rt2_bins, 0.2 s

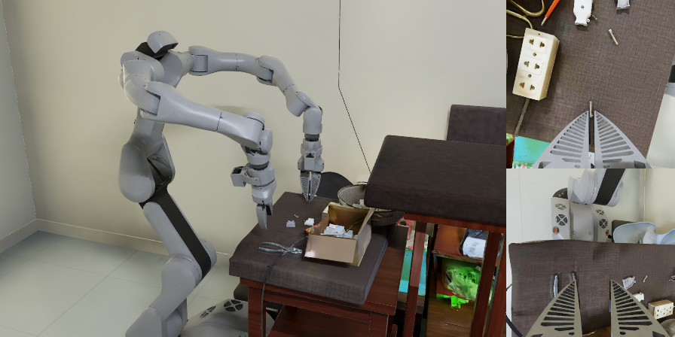R 487 -220 90, -2 38 -93, 0 93 38, 54. L 541 153 24, 0 0 -100, -99 -17 0, 6. Camera 967 -1668 823, -32 88 -34, 94 34 0

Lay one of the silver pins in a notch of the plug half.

0 128 128 128 128 128 128 139 128 105 130 126 129 131 248
